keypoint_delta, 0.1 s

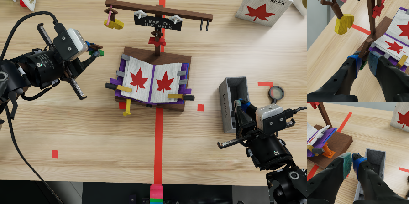R 186 641 141, -31 38 87, 95 7 31, 0. L -125 598 243, 64 56 52, 51 19 -84, 10. Camera 822, 0 98 22, 100 0 0

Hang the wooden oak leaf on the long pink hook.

R500500500500500500500500500 L517484508503485512510495494
